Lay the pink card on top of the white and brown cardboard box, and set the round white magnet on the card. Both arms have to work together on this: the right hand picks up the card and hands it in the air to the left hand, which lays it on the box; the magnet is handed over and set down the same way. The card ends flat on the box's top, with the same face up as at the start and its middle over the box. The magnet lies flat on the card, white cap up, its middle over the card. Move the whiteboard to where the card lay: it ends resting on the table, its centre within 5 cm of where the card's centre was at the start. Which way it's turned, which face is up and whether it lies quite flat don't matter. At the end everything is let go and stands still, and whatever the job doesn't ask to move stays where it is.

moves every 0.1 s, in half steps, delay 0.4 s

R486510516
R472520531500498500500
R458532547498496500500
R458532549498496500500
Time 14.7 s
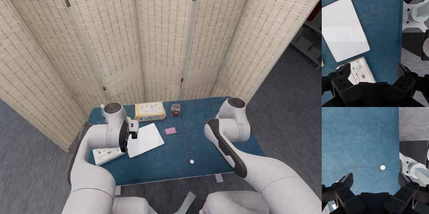C551 R580706360500600503506503400085e587623242 L454708350499600501509501400085e463624231

R457530551500496500500
R472518531
R472520531500498500495
R467524538500498502495
R453536551498496502500
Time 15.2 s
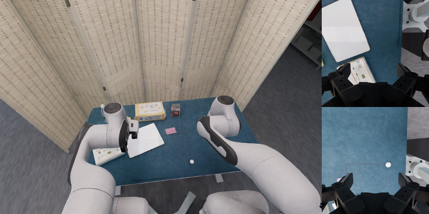C551 R571713371501600503510503401085e586618254 L454708350499600501509501400085e463624231

R470526535
R474518531
R468522534502498500500
R454540549500496500500
R472530535
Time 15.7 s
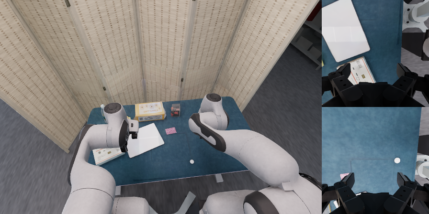C551 R563721380500600501513501401080e584616269 L454708350499600501509501400085e463624231

R478520534500498498500
R470522535500496498500
R454542547
R472532535
R480522532500498500494
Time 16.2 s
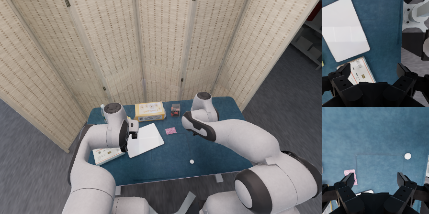C551 R556726388500600502515502401080e582616283 L454708350499600501509501400085e463624231

R472524533500496500494
R456544545500494500500
R472534533
R478526530
R474528531500498500500
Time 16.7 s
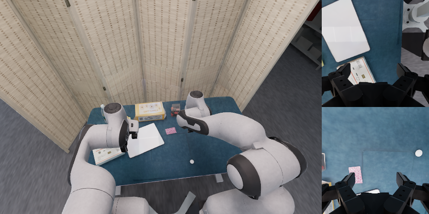C551 R547734397500600501518501402074e579618295 L454708350499600501509501400085e463624231

R458550543
R472538531
R478528528500498498500
R476532527500496498500
R463554536
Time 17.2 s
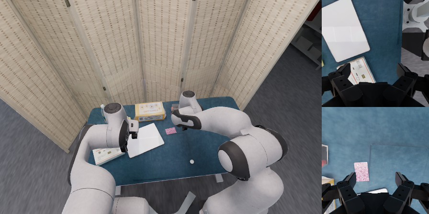C551 R538745406499600501521501402074e576623308 L454708350499600501509501400085e463624231

R476542527
R483534524500498500495
R481540522500496500495
R471560527
R481548522
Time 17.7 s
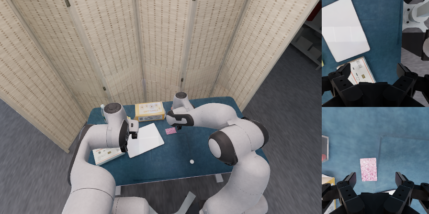C551 R531756413500600500523500403074e572630321 L454708350499600501509501400085e463624231

R493530511
R498524504
R494534501
R496532503
R497520506
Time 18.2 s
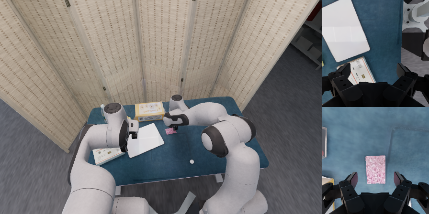C551 R527765417500600500524500403069e569637330 L454708350499600501509501400085e463624231

R498514504500498500500
R498516504
R498518504
R498516504
R498516504
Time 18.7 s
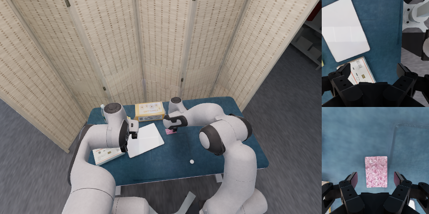C551 R526772417500600500525500403069e568640332 L454708350499600501509501400085e463624231

R498508504
R500504502
hold
hold
hold
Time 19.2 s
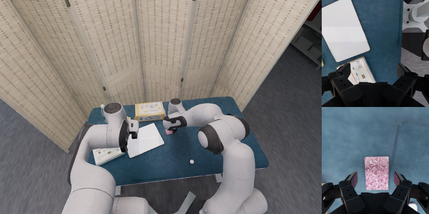C551 R525775418499600500525500403069e568642334 L454708350499600501509501400085e463624231

hold
R502506500
R506510499
R506512501
R506512501
R506512501
R506512501
R506514501500498500500
R504514500
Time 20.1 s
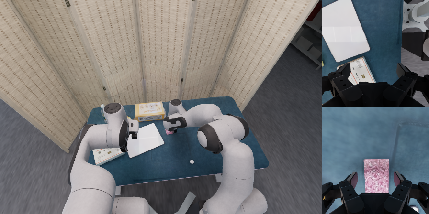C551 R526777417500600500525500403069e568643335 L454708350499600501509501400085e463624231

R502514500
R502514502
R502514502
R502514502
R500510502
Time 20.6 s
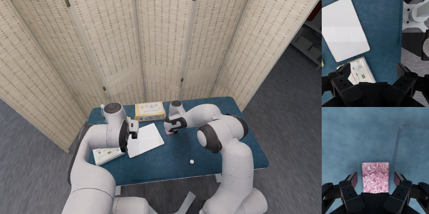C551 R528781417500600500526500403069e568644336 L454708350499600501509501400085e463624231

R500508502
R500506502
R500508502
R500508502
R500508504
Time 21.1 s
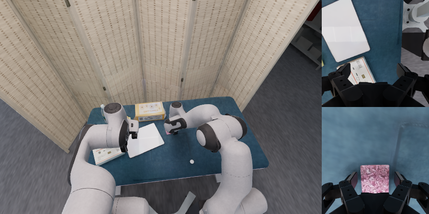C551 R528783417500600500526500403069e567646337 L454708350499600501509501400085e463624231

R500512502
R500500500
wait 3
R500500500500500500475 L501506504500498496500
R500498500500500500475 L503514508501498492500
R500498500500500500479 L504526515502496484500
R500502500500500500488 L506532519504494480500
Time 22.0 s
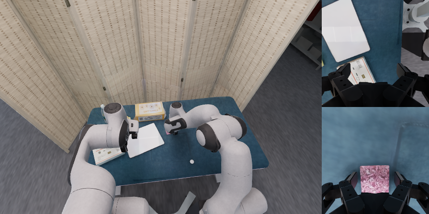C551 R528784417500600500526500403069e567646337 L454708350499600501509501400085e463623232

R500502500 L506534519505494478495
L508532517505496478495
R497482496 L510532519505496478495
R493462491 L507532521505494478500
R477446477498500504500 L508530517502494482500
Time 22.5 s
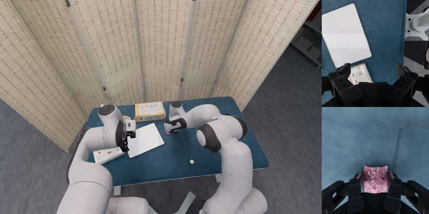C551 R528782417500600500526500403044e568644336 L455714354513599504514502401083e461622235

R464448463 L506526515502496484500
R463458461497498506500 L508522515504498486500
R463464459 L506524515504496484500
R459468457497500506500 L506526513504496486500
R456472452 L506524513504496486500
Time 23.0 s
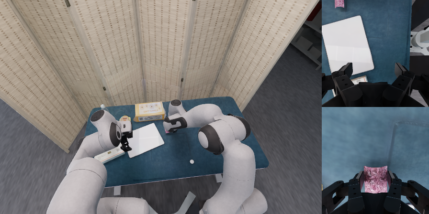C551 R523773413499600500526500404044e568640332 L457721358530595508519502402078e457619242

R454476452497498506500 L508524515502496486495
R455478454497498506500 L508526515502496484495
R455480454497500506500 L508526517504496486500
R453482454499500506500 L510526517504496486500
R452482452499498506500 L510528515504496486500
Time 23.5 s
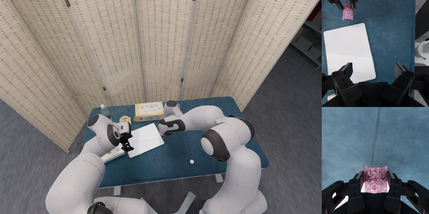C551 R512765402495600499528500404044e567633324 L459727361541590512523502403076e454618249

R454484452499498506500 L510530515504498486500
R453484454497500506500 L512530518504496486500
R453486454497500506500 L516530518502496486500
R455488456497500506500 L512532518503496488500
R473492472 L506522513503498492500
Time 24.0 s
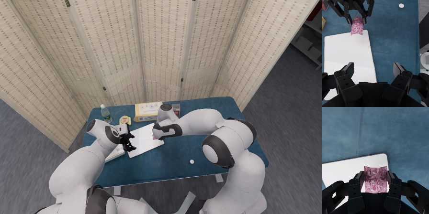C551 R500760390490599497529500404044e566630318 L461734364552584515527501404073e451616258

R480494479500500504500 L507516511503500494495
R480494481 L509512507500500496495
R475494477 L511516507
R480494479500500502500 L509514507500500498500
R488496486 L505510507
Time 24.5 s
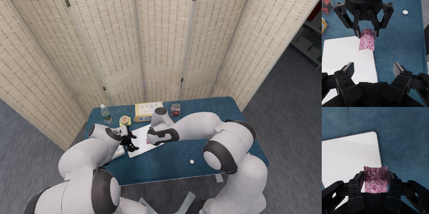C551 R491758381486599496529500404044e564628314 L464741367559579518529501404071e451616268

R491498489 L503510504
R489496491498500502500 L505508505500498498500
R487496488 L505508505
R489496491 L503510504
R489496491500500502500 L503508504500500498500
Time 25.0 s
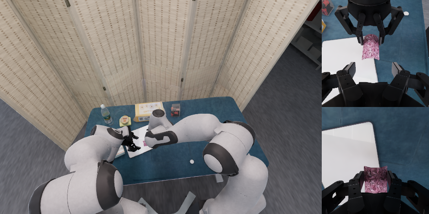C551 R486757377485599496530501405044e563627313 L466744368560578518529500404068e452616272

R493498493 L501504504
hold
hold
hold
hold
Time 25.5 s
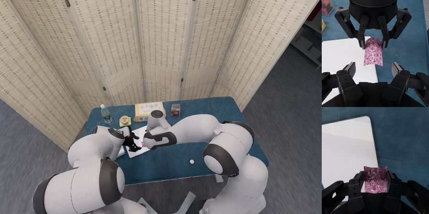C551 R483756374484599495530501405044e563627312 L467746369561577519530500405068e453616275

L512512503
L521524507
L517524506
L513518508
L511512507
L515518506
L511516505
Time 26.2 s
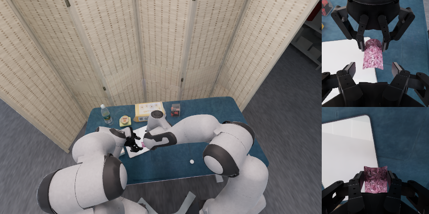C551 R483756374484599495530500405044e563627312 L471749370561577518530499405068e454616279

L507510505
L506508503
L508514503502500500500
L508512503
L506508503
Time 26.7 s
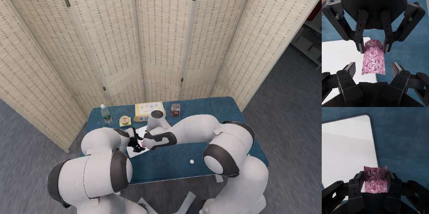C551 R483756374483599495530500405044e563627312 L473752371562577519530499405068e456617284

L506506503
L504504502500500500473
L502504502500500500473
L500500502500500500476
L500500500500500500485
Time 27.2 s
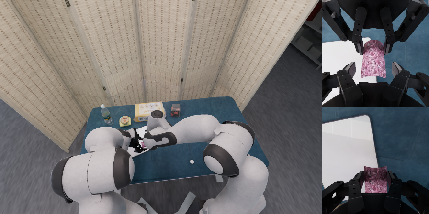C551 R483756374483599495530500405044e563627312 L475754371562576520530500405068e457617286

L500500500500500500495
hold
hold
hold
hold
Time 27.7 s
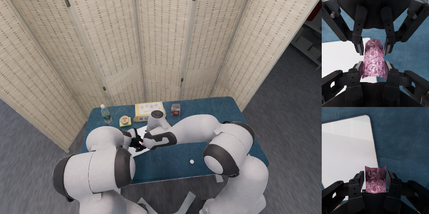C551 R483756374483599495530500405044e563627312 L475755372562576519530500405040e458617287

R500500500500500500518
R502498500500500500518
R502498500500500500514
R502496500500498500506
R512482498500496500500 L481500494
R527466495500494500500 L463500489
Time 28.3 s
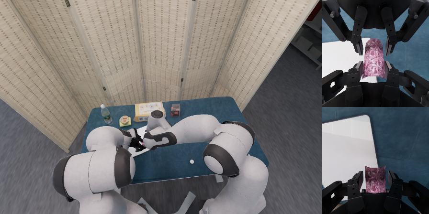C551 R483756374483599495530500405056e563627311 L475755372562576519530500405040e458617287

R552466488502486498500 L443498487500498498500
R565478482502480496500 L439494488
R565490480502482496500 L441494491500498498500
R563492482502480498495 L442492493500498496500
R565494480504478499495 L442494495502498496500
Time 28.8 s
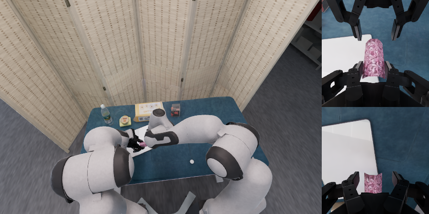C551 R489750374484599495536501407062e566624307 L468755370562576520531500405040e456617286

R567500480504480497500 L440496495500498496500
R565502480504480497500 L442496497500498496500
R565504480502478498500 L442494499500498496500
R565504482502478498500 L440494499500496496500
R567504482504478497496 L440494497500496496500
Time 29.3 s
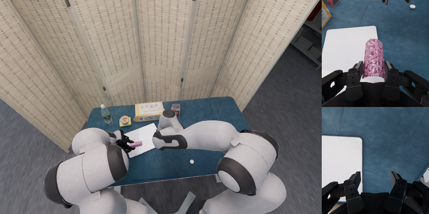C551 R507749368489599495553502415057e572619296 L452753369563574523534501406040e453618287

R565506482504478497500 L440494499502496496500
R565508480504480497500 L441494501502496496500
R566512484504480499500 L441494501501496494500
R565514482504478499500 L441496501501496494500
R565514482504478499500 L439496501
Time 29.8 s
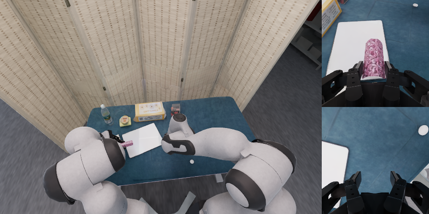C551 R524750363493600495570502429053e575616286 L436752369564572527538501407040e450619291

R562520484504480497495 L439498501500496496500
R561524483504480497495 L441500501501496494500
R561528483504480497500 L441502501503496494500
R556534487504482499500 L441510501502496496500
R550542488504484499500 L443514503500496496500
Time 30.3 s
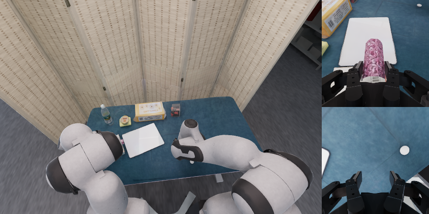C551 R541754358496600497583502444051e578615280 L420750369566569530542500409040e446623299

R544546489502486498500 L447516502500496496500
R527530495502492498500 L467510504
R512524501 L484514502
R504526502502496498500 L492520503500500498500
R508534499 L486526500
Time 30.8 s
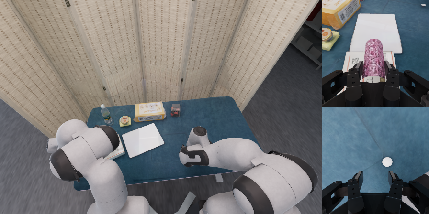C551 R554764353498600499591501458048e580616282 L405753369567566534545500411040e441628308

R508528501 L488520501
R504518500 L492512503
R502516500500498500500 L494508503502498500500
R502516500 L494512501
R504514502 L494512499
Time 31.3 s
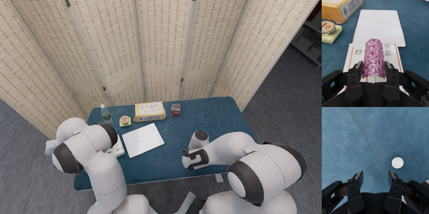C551 R557771353499600499592500461048e579617290 L401758369568565534546499411040e438633313

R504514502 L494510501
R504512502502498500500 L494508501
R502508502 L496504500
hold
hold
